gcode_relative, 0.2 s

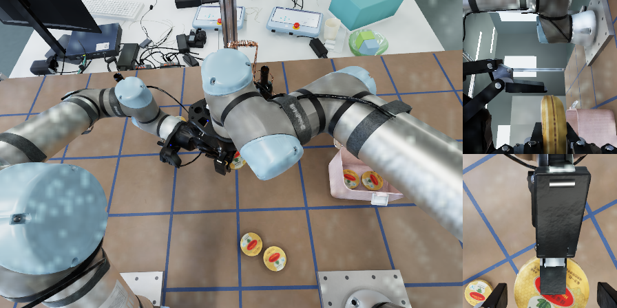R 421 1 243, -1 0 -100, 88 -47 0, 88. L 427 13 239, -47 -88 0, 0 0 -100, 22. Camera 183 -16 789, 41 4 -91, -2 -100 -5

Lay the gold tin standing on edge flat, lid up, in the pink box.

T1 G91 G1 X0.6 Y0.1 Z-2.3 A0.0 B0.0 C0.0 S83.7
T2 G91 G1 X0.0 Y0.0 Z0.0 A0.0 B0.0 C0.0 S0.1
